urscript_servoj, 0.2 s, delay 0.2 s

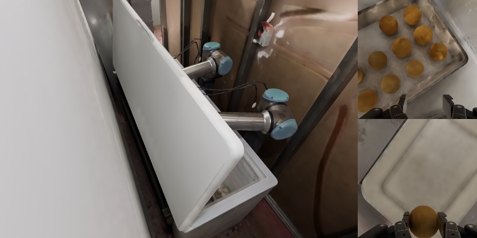R joints 88 5 88 -185 -98 -37, 513 -228 101, 2 -13 -99, -54 83 -12, 46. L joints 63 0 100 -184 -99 -85, 412 154 128, -18 -8 -98, -82 56 11, 58. Camera 769 695 1471, -31 -59 -75, -89 46 0
servoj([1.5376, 0.0912, 1.5410, -3.2348, -1.7037, -0.6510]) # right
rq_move(121) # right
servoj([1.0925, 0.0050, 1.7448, -3.2040, -1.7276, -1.4898]) # left
rq_move(85) # left

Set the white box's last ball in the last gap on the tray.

rq_move(239) # right
servoj([1.3994, -0.2337, 1.9542, -3.1335, -1.6855, -1.1827]) # left
